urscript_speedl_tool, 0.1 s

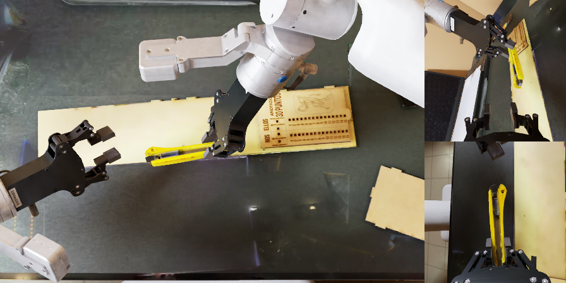R -3 776 206, -40 85 -35, -12 33 94, 17. L -144 762 198, 82 25 52, 11 82 -56, 30. Camera 871, 0 97 26, 100 0 0

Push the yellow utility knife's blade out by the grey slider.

speedl(in_tool([-0.041, 0.032, -0.089, 0.05, -0.05, 0.46]), a=5) # right
rq_move(255) # right
speedl(in_tool([0.059, 0.020, 0.114, 0.22, 0.05, 0.32]), a=5) # left
rq_move(148) # left
